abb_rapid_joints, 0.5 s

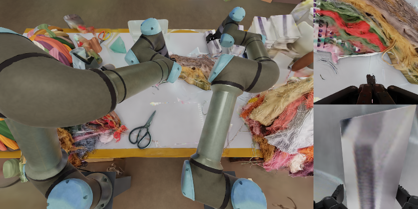R joints 71 -19 37 -129 -81 -21, 965 -421 31, 38 4 -93, -9 100 1, 88. L joints 54 -61 95 -138 -103 128, 597 -59 142, 4 -30 -95, 26 -92 30, 0. Camera 78 7 813, 42 0 -91, 0 -100 0
T_ROB_R: MoveAbsJ [71.0,-18.5,36.8,-129.3,-81.5,-21.4], vmax, fine, tool0;
T_ROB_R: g_MoveTo 87.6;
T_ROB_L: MoveAbsJ [54.2,-60.6,95.4,-137.6,-102.7,127.9], vmax, fine, tool0;
T_ROB_L: g_MoveTo 0.0;

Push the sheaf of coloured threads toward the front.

T_ROB_R: MoveAbsJ [73.5,-27.2,35.8,-113.3,-84.6,-13.2], vmax, fine, tool0;
T_ROB_L: g_MoveTo 0.4;
